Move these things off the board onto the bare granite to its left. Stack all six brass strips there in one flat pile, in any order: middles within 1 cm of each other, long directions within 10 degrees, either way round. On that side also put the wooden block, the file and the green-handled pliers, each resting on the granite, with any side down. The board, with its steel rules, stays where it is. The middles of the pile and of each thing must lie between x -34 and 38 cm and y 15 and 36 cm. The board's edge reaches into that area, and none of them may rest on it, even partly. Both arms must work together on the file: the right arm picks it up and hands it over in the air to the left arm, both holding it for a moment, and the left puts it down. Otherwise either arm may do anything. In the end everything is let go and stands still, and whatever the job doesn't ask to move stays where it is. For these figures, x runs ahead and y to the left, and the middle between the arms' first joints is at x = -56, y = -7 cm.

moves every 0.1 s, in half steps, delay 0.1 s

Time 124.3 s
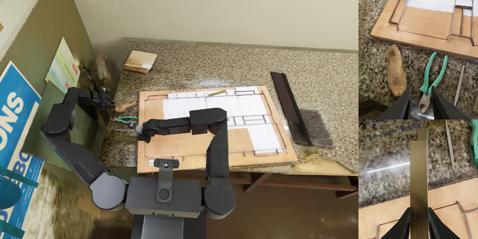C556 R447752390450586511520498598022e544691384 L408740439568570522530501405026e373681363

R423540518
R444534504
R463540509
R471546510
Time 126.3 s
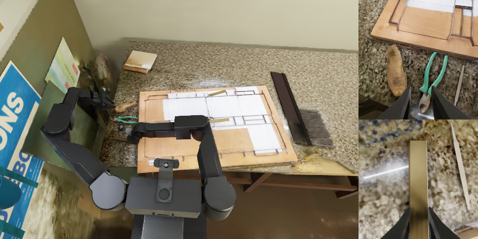C556 R429768395450586512522499598022e528705384 L408740439568570522530501405026e373681363

R496506496
R498504498
hold
hold
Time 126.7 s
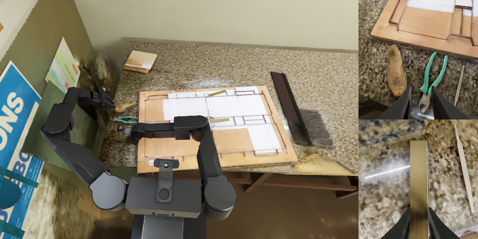C556 R429769394450586511521500598022e527706384 L408740439568570522530501405026e373681363

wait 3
R502500502
R502498504
R502498504
R502498506
R502498504500502500517
R502498504502502500517
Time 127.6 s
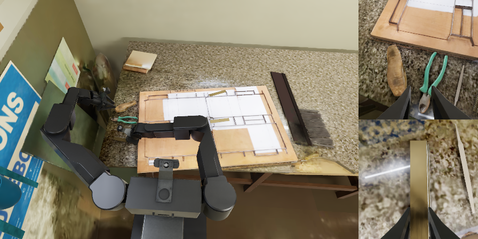C556 R429769394450586511521500598025e527706384 L408740439568570522530501405026e373681363

R502498502500500500514
hold
hold
R502498504
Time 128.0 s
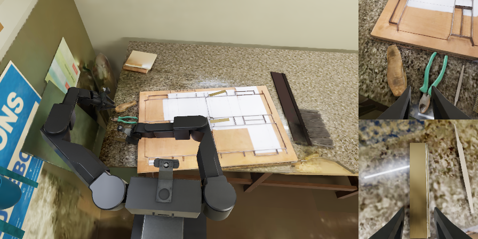C556 R429769395450586512521499598038e528704384 L408740439568570522530501405026e373681363

hold
R504472502
R504444504
R517418507502498502487
R535410511504496502487
R562438517502496502476e570474503
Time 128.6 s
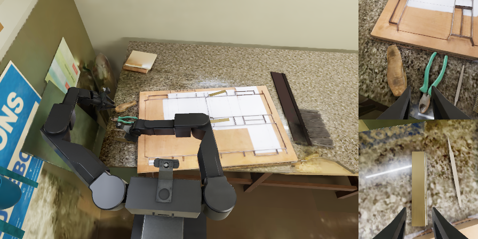C556 R433755396450586511520499598020e533700384 L408740439568570522530501405026e373681363

R572460518502496502485e578488500
R563480513500498502493
R563490513500496500495
R567490511500494500494
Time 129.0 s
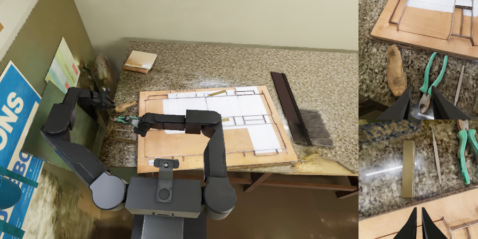C556 R443752398449586509517500598000e545697384 L408740439568570522530501405026e373681363

R580488520502496500500
R560490517
R555492516502498502500
R561494511500494502500
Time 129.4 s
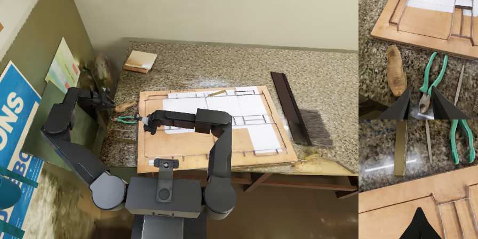C556 R455751401449586508514500599000e557696382 L408740439568570522530501405026e373681363

R580496518500496502500
R562496523
R556494518502500500500
R561494511502494502500
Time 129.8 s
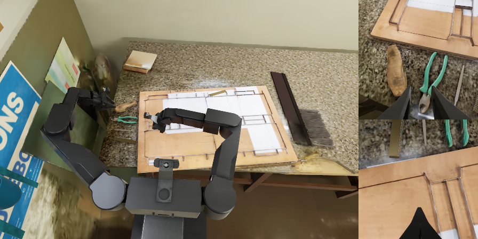C556 R466751403448585506511500599000e567696379 L408740439568570522530501405026e373681363

R580494522502496502500
R568496525
R558496522502500500500
R564496521
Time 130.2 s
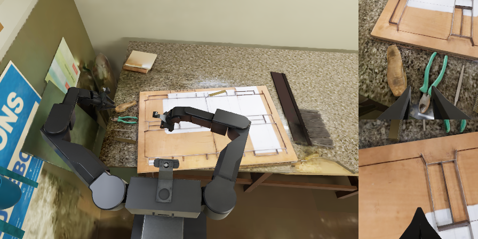C556 R478751404446584503506501600000e576695376 L408740439568570522530501405026e373681363

R583498532502500500500
R569498533e542502477
R562498529e536504479
R566496521500498502500
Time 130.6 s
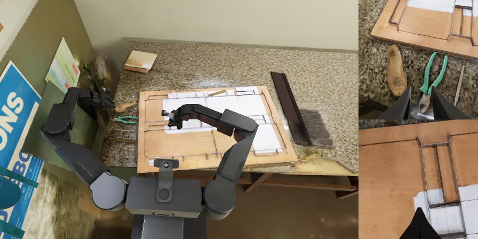C556 R491749408446584502502500600000e584695371 L408740439568570522530501405026e373681363

R584504524500498500500
R568508529
R560504523500504500500
R566504517500498502500
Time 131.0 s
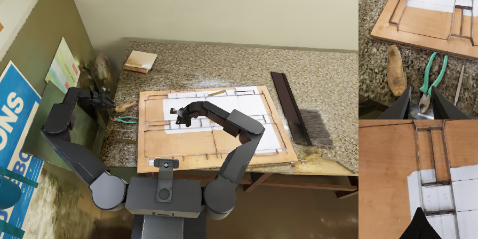C556 R502750411445584500499500600000e589694368 L408740439568570522530501405026e373681363

R584504527500500500500
R570502529
R562502525500504500500
R568500519500498502500
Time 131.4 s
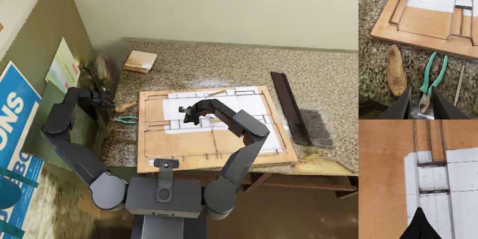C556 R513750413445584498497500600000e593694365 L408740439568570522530501405026e373681363

R587500529500502500500
R570500529
R564500525502504500500
R568500519502498502500
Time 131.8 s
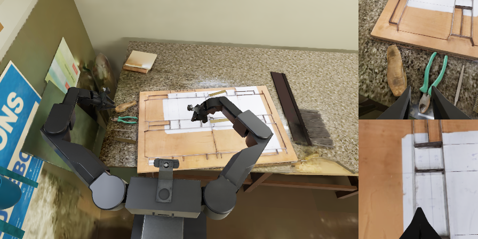C556 R526750417445583496493500600000e596694363 L408740439568570522530501405026e373681363

R585498529500502502500
R570504525
R566508523498506500500
R572506516498500500500
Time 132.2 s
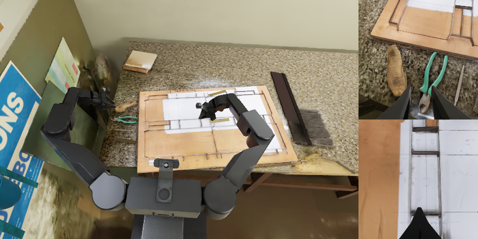C556 R538749420445583495490500600000e597695362 L408740439568570522530501405026e373681363

R582506526498502502500
R560504523
R554506524498504504500
R556508518
